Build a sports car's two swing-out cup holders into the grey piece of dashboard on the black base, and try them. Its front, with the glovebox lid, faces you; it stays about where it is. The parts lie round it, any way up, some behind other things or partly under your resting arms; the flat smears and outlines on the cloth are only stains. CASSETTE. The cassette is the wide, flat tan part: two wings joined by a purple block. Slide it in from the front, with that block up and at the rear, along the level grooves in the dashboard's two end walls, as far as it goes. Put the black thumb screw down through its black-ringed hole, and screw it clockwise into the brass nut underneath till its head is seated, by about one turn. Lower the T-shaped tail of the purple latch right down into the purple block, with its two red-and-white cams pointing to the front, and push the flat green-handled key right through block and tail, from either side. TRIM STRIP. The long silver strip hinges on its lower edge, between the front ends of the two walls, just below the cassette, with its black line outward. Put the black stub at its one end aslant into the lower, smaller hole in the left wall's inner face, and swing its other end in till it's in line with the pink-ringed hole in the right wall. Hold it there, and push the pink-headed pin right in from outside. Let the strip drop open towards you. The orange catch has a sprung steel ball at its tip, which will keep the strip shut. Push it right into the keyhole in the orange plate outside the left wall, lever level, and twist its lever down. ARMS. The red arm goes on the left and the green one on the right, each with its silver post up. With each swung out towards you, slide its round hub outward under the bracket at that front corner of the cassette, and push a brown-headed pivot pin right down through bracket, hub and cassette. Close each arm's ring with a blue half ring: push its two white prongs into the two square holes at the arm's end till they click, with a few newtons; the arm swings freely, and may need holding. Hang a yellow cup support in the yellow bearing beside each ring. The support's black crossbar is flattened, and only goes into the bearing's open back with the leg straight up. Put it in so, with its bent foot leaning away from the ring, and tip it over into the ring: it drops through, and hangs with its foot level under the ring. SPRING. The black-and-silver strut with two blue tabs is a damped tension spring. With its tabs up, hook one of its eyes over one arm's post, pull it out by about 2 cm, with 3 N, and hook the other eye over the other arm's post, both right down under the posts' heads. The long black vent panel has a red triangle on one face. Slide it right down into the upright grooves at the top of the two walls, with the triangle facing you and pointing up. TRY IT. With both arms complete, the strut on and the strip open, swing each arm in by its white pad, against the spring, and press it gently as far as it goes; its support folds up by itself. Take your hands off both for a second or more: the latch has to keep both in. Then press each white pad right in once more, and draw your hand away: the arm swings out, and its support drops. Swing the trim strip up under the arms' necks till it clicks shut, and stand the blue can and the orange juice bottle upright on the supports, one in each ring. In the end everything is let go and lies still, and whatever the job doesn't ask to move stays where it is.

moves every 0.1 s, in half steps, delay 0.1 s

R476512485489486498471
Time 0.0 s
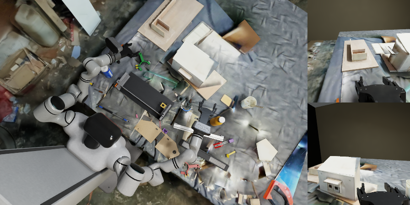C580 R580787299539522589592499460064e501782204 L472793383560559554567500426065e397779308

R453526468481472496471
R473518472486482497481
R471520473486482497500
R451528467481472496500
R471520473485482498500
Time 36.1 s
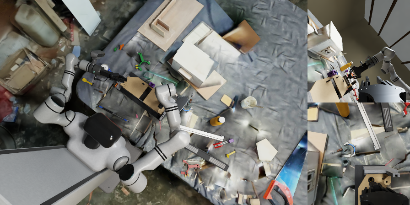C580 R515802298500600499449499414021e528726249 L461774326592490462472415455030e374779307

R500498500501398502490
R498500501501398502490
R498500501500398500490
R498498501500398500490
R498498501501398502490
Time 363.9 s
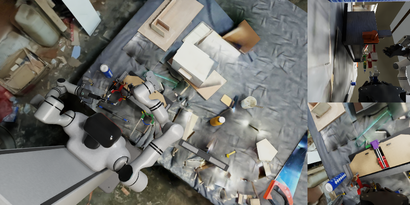C580 R469789314473594519545530416013e520727257 L436810302594501467500400497009e352774291

L502498503
hold
hold
L504498507
L508496512
L509498511499500498492
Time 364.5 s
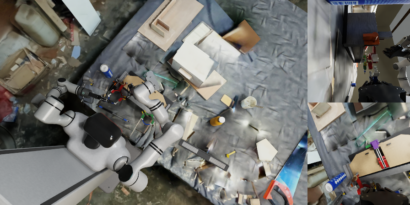C580 R469789314473594519545530416013e520727257 L437810303594500467499400497009e353774292

L509500511
L511498510
L509496506
L504498502
hold
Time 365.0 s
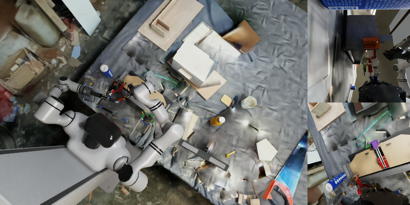C580 R469789314473594519545530416013e520727257 L439810305594499466498400497009e355775294

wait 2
L505500504
L509500506500498500492
L511500510
L511498510
L509498511
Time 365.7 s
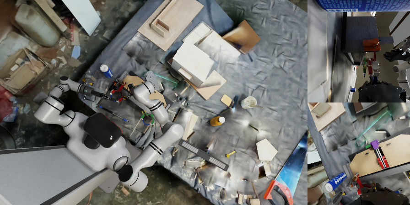C580 R469789314473594519545530416013e520727257 L440810306594499467498400497009e355775295

L509500513
L505502511
L503500508
L503500505
L503500505
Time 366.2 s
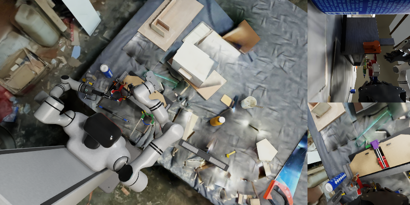C580 R469789314473594519545530416013e520727257 L441810307594499467498400498009e356775296

L502500506
L502500506
L503500505
L503500505
L503500505
L503500505
L503500505
L503500505
L503500505
L503500505500498500514
L503500505500498500510
L500500504500498500507
hold
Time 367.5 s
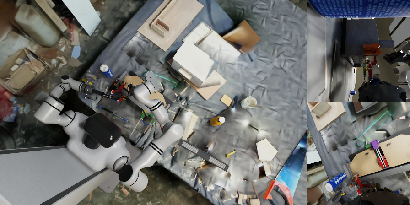C580 R469789314473594519545530416013e520727257 L442810308595499468498400497018e356775296

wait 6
L475500506
L452500514
L442500525501500502500
L443498527503502505500
L443498534508504516500
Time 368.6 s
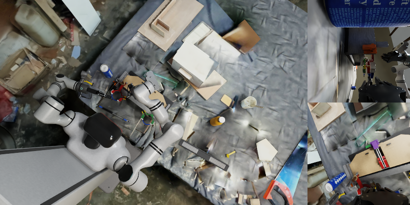C580 R469789314473594519545530416013e520727257 L432810311595500468499400498018e354773300

L442500539512504526500
L457502530508502521500
L456504528510504522500
L446504534513506527500e474466514
L456502531510504520500e482476509
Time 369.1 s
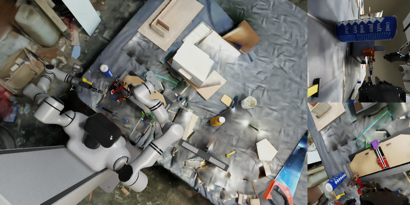C580 R469789314473594519545530416013e520727257 L420809319592520465518402489018e347764304

L457506525508504521493
L446508534510506527493
L457504532510504522495
L458508531510504522500
L447512536512504526500
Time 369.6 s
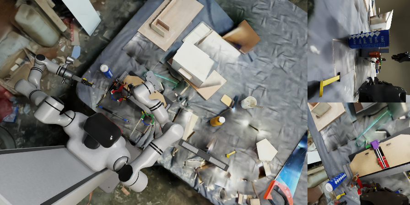C580 R469789314473594519545530416013e520727257 L408811327584540464536409481012e342756308

L458510531508502521500
L459512529508504521500
L449518535512506526500e501480521
L458514531510504522500e502486515
L461516528508504521500
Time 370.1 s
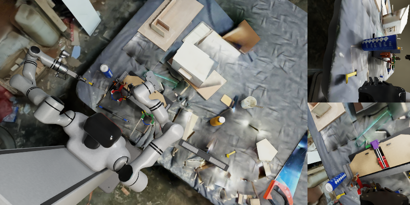C580 R469789314473594519545530416013e520727257 L397814335573560466553420472012e341749313

L457520530510504522500
L458518531508504521500
L476510518505504511500
L481508515504502510500
L478510514505502511500
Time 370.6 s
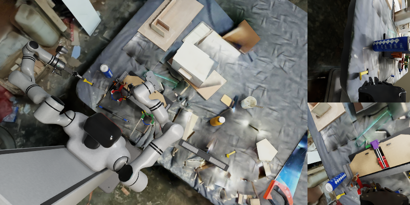C580 R469789314473594519545530416013e520727257 L388818341562572468563430466012e341746316

L477508517505502511500
L483506514504502510500
L486506511504502507500
L487506509503502508500
L487506509503502508500
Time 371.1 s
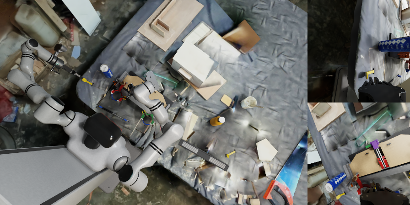C580 R469789314473594519545530416013e520727257 L384819344556577470567436463012e341744318

L488506510503502505500
L488506508503502505500
L493504504
hold
hold
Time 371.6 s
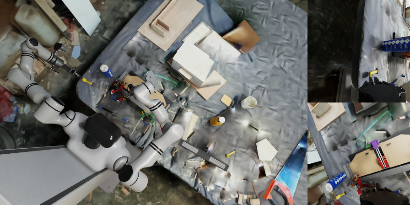C580 R469789314473594519545530416013e520727257 L382820346553580471569440460012e342743318

hold
L507514496499500503500
L515522490
L516522488499500503500
L511520491
L510516494
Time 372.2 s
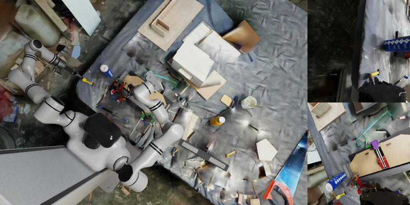C580 R469789314473594519545530416013e520727257 L384824344551581471571441461012e341745317

L507514493
L504510495
L504510495
L507512496
L508512495
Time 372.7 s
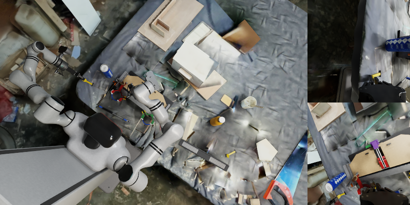C580 R469789314473594519545530416013e520727257 L386827344551581471571441461012e342746317

L507510496
L502506496500500500488
L501504497500500500488
hold
hold
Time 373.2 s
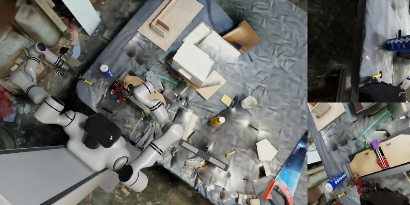C580 R469789314473594519545530416013e521727256 L387828343551581471571441461004e342747316

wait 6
R524496482503494498500 L500486500
R548494464506488494500 L502472499498498501497
R563496457504488491500 L503464501
R538496474501494494500 L503476501
R538496474502494496500 L513478494496494505497
R548494464504488495500 L525472487490486511497
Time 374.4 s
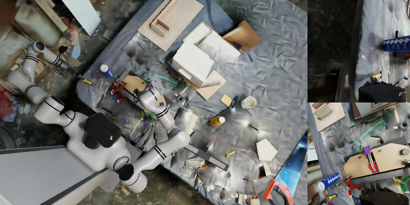C580 R479788307476595520554530422013e527727250 L388823342550581471573442463004e340745315

R563496457504488491500 L530466488491486513497
R538498474501494494500 L516478495495494508497
R538496474502492496500 L519480493494492506497
R548494464506486494500 L527474487490484511497
R562496456505490492500 L534468483489486512497
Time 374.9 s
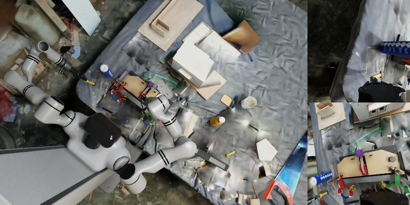C580 R490787299479595521564530430013e533727240 L394817339546584470582447478004e339741315

R537498472501496494500 L518480491493494507497
R538498474501494494500 L521480492494494509497e505498508
R547494465505486492500 L528474484490486514497e508496512
R562494456505488492500 L537468483490486511497
R537498472502494496500 L519480493494492506497
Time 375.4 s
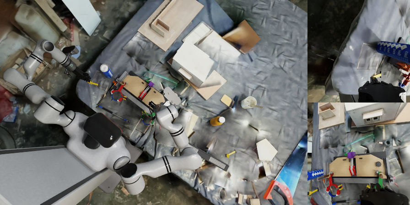C580 R502785290483596523573528438013e539726229 L401812335541585468589455493004e340739318

R538500471501496494500e509508466 L520480490493494507497
R547496463503488493500 L527474483489486512497
R562496453502490492500 L537466483489486512497
R537498472502496496500 L521480492494494509497
R537498472502494496500 L520480490494494509497
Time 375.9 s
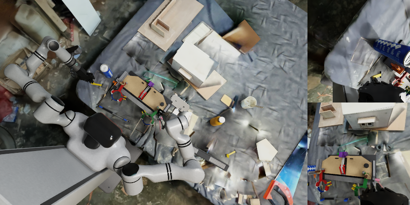C580 R514784282486596524580525445013e541726216 L407806332537586465593463508004e342736322

R548496464505486492500 L527474483489486512497
R559496455504490491500 L536466482489486512497
R534498471502496496500 L520478490493494507497
R536498470502494496500 L520480490494494506497
R547496463503488493500 L525476484490486514497
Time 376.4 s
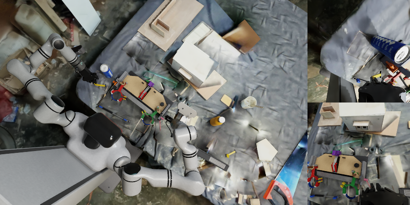C580 R525783274490596527586522454013e542726205 L413801329533586462594473521004e347733327

R561496454503490493500 L535468480487486513497
R537498472502494496500 L521478489494494506497
R511502488 L527472487492490510497
L541460479484478520497
L554454473481478519497e559490536
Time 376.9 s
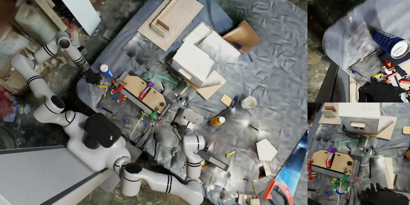C580 R533783268492596528590520460013e541726197 L421795325529586457592488537004e353730333

L552460474481480519497e559494533
L553468471481480519497
L553472471482478521497
L553480471481478519497
L553484471481478519497
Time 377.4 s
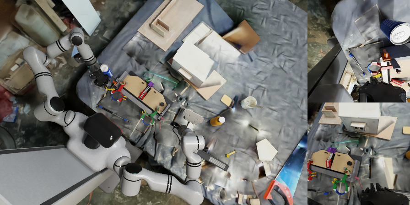C580 R533783268492596528590520460013e541726197 L434787319523583449580514558004e368728340

L552494469481478519497
L552498469481478519497
L552504469480478520497
L553506471480478520497e559526503
L552508469481478519497
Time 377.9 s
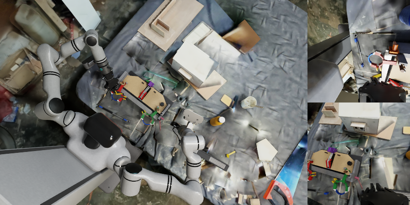C580 R533783268492596528590520460013e541726197 L447787312521577440559539570004e382730343

L552510469482478521497
L553512471481476522497
L553510468480476520497
L551508468480478520497
L552508469481478519497
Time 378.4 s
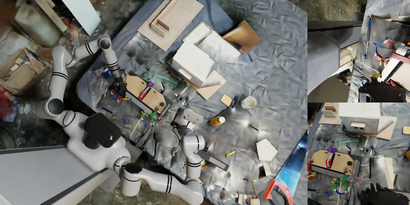C580 R533783268492596528590520460013e541726197 L460791305521570432532561572004e394736342

L552508469481476519497
L552508469480476520497
L548508472481478519497e541526483
L540504474484482515497
L530504481489488512497
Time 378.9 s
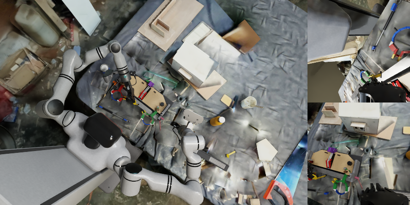C580 R533783268492596528590520460013e541726197 L473794299525562426503576565004e404741339

L517500489494494506497
L515500490493494504497
L515500490493492507497
L516500488494492506497
L515498490493494504497
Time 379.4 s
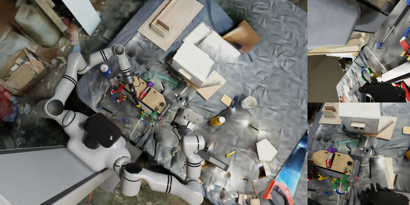C580 R533783268492596528590520460013e541726197 L478795296527559424492580560004e409743337

L512500492493496504497
L511500491494496506497
L512498490494494506497
L510496494
L505496497
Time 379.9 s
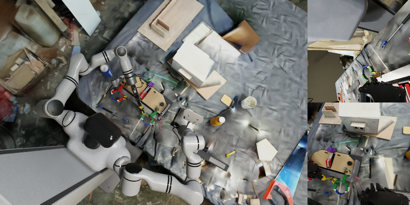C580 R533783268492596528590520460013e541726197 L481796294528557423485582555004e411744336

L501496497
L499496498
L499496498
hold
hold
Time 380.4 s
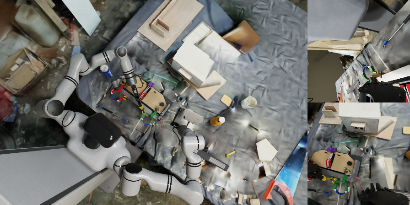C580 R533783268492596528590520460013e541726197 L482796294528557423485582555004e411744336

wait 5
L502498492
L504498483503500501497
L504500483503494501497
L502502489502488499497
L501506494502488499497
L501504494500492500497
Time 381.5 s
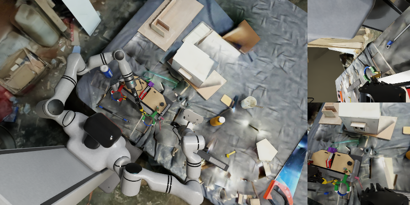C580 R533783268492596528590520460013e541726197 L482795290532557425482582555004e406746337

L502502496500490500497
L505502497500486500497
L503502498502478499497
L503502498502472499497
L503502498499480498497
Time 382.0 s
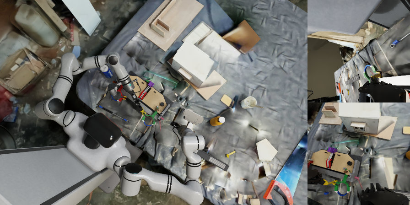C580 R533783268492596528590520460013e541726197 L483795288542558430474582551004e398748338

L503504498500490500497
L503502498
hold
hold
hold
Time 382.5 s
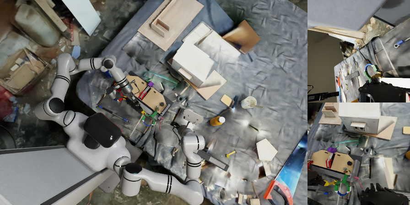C580 R533783268492596528590520460013e541726197 L484795287547557433470582549004e394748338

L506500494513498509497
L510498486525498517497
L512498485532502517497
L510498486533502519497
L512500485533502519497
L512500485533504519497
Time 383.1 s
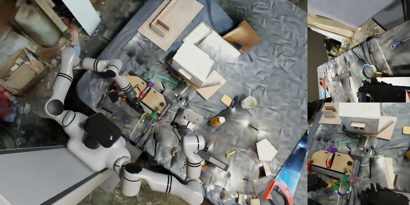C580 R533783268492596528590520460013e541726197 L486795284538577449456563563004e405735340

L511502484533504519497
L510504482533504519497
L511504481531504518497e588458448
L511504481531504518497e587464435
L506504487519504511497
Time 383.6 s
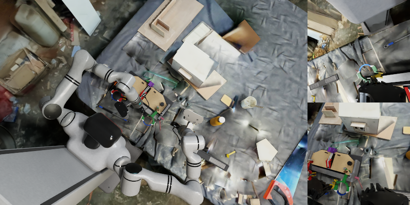C580 R533783268492596528590520460013e541726197 L489797281521594473446534577004e426721332

L504504488516504511497
L505508492520500513497
L506504484519502511497
L506506487519502511497
L507508488520500513497
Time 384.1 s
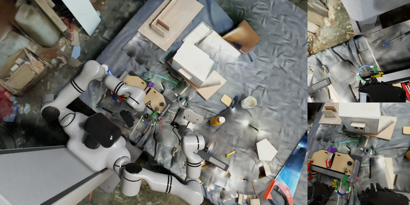C580 R533783268492596528590520460013e541726197 L490798279511599490444514582004e439715319

L506508487520502513497
L504504491513502509497
L500502493
hold
hold
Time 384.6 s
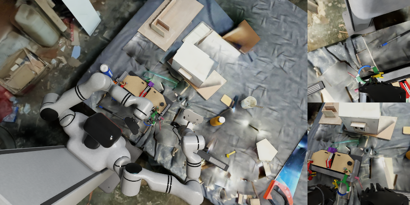C580 R533783268492596528590520460013e541726197 L491799277503600501443501582004e446714307

hold
L500500500500502500514
L500500500500502500510
L500500500500500500507
hold
hold
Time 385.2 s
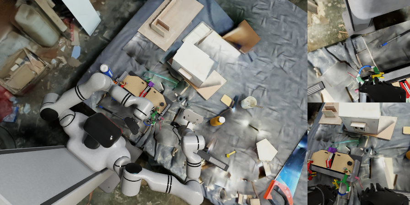C580 R533783268492596528590520460013e541726197 L491799277503600501444501583013e446713307

hold
L500484500
L500468500
L500458500
L500458500
L502476499
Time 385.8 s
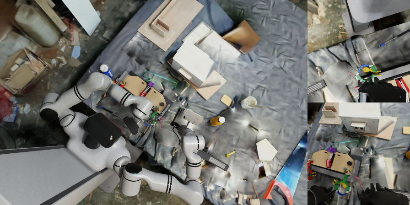C580 R533783268492596528590520460013e541726197 L491793277503600501444501583013e445711307

L501492497
hold
hold
hold
hold
R524512485501508497523
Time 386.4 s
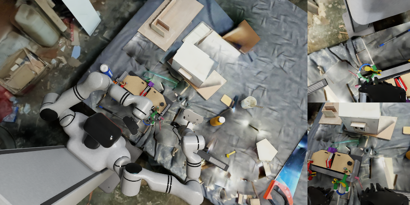C580 R533783268492596528590520460013e541726196 L491791277503600501444501583013e445709307

R547522470501514494523
R559528462500516493515
R557530463502514492500
R557530463502516492500
R555530463500516493500
